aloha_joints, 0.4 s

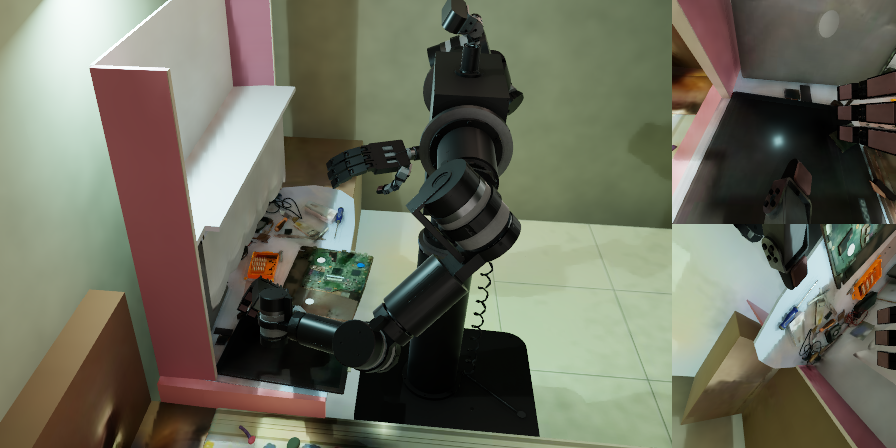R joints 68 -47 -121 -106 -136 31 130, 274 -423 177, 31 67 -67, 94 -34 9, 117, tips -36 85 166, 67 209 226, 63 236 201, 63 256 169. L joints 43 69 139 55 60 53 120, 510 229 49, -37 -38 -85, -85 51 14, 88, tips -28 -96 158, 3 -186 191, -3 -211 168, -4 -229 137. Camera 117 1550 1361, 12 -82 -56, -99 -14 0
[0.759, 1.199, 2.420, 0.953, 1.044, 0.925, 2.089, 0.72, -0.028, -0.096, 0.158, 0.003, -0.186, 0.191, -0.003, -0.211, 0.168, -0.004, -0.229, 0.137, 1.187, -0.813, -2.120, -1.845, -2.372, 0.534, 2.264, 1.00, -0.036, 0.085, 0.166, 0.067, 0.209, 0.226, 0.063, 0.236, 0.201, 0.063, 0.256, 0.169]

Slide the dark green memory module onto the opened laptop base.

[0.756, 1.207, 2.422, 0.929, 1.036, 0.932, 2.105, 0.72, -0.027, -0.097, 0.158, 0.005, -0.184, 0.189, -0.003, -0.212, 0.168, -0.004, -0.229, 0.137, 1.187, -0.813, -2.120, -1.845, -2.372, 0.534, 2.264, 1.00, -0.036, 0.085, 0.166, 0.067, 0.209, 0.226, 0.063, 0.236, 0.201, 0.063, 0.256, 0.169]
